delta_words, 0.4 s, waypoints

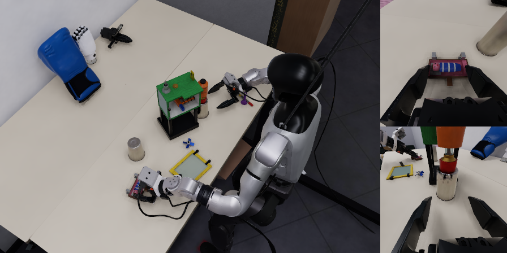R 93 1189 929, -87 30 -39, -41 0 91, 75. L -170 1210 569, -76 57 31, 36 -2 93, 70. Camera 1237, 0 83 56, 100 0 0

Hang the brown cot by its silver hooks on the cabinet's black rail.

R right 0 tipaway 0 open 1 L right 23 up 24 near 10 tipaway 1 tipleft 2 close 12
